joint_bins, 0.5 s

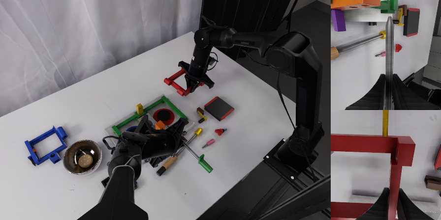R joints 0 119 -91 12 67 87, 406 -210 75, 0 18 -98, -100 -9 -2, 10. L joints -35 90 -47 -69 42 17, 223 1 135, 3 -73 -68, 3 -68 73, 8. Camera 0 227 697, 49 -37 -79, -60 -80 0

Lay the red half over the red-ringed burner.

163 122 124 126 132 170 0 123 146 148 88 112 180 0
